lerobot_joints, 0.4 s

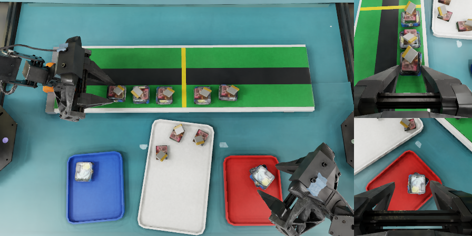R joints 43 -4 50 -54 52 123, -85 -186 82, 40 51 -76, 75 -66 -4, 57. L joints 34 -3 64 -118 28 146, 112 157 56, 1 -75 -66, -100 0 -2, 36. Camera -133 0 685, 28 0 -96, 0 -100 0
{"right_j1.pos": 43.3, "right_j2.pos": -3.8, "right_j3.pos": 50.4, "right_j4.pos": -54.1, "right_j5.pos": 51.8, "right_j6.pos": 123.1, "right_grip.pos": 87, "left_j1.pos": 33.8, "left_j2.pos": -2.6, "left_j3.pos": 63.7, "left_j4.pos": -118.0, "left_j5.pos": 28.3, "left_j6.pos": 145.9, "left_grip.pos": 56}

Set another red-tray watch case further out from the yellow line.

{"right_j1.pos": 44.2, "right_j2.pos": 0.3, "right_j3.pos": 51.6, "right_j4.pos": -56.5, "right_j5.pos": 51.9, "right_j6.pos": 128.6, "right_grip.pos": 88, "left_j1.pos": 33.8, "left_j2.pos": 0.2, "left_j3.pos": 63.9, "left_j4.pos": -121.4, "left_j5.pos": 29.5, "left_j6.pos": 148.6, "left_grip.pos": 0}
